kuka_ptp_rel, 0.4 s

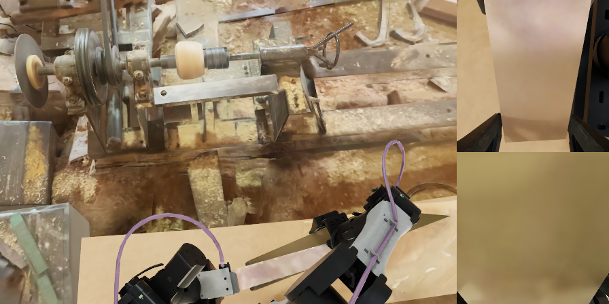R joints -51 105 72 -81 -10 20, 166 -304 110, -12 42 -90, -96 -29 0, 75. L joints -47 52 27 -38 21 29, 99 -53 117, 3 -57 -82, -99 -12 5, 50. Camera 80 -78 1011, 36 -3 -93, -7 -100 0

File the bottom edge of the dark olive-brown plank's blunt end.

R: PTP_REL {A1 0.00, A2 0.00, A3 0.00, A4 0.05, A5 0.02, A6 0.00}
R: GRIP(33.6)
L: PTP_REL {A1 -0.25, A2 0.62, A3 0.23, A4 -0.25, A5 0.00, A6 0.09}
L: GRIP(46.1)
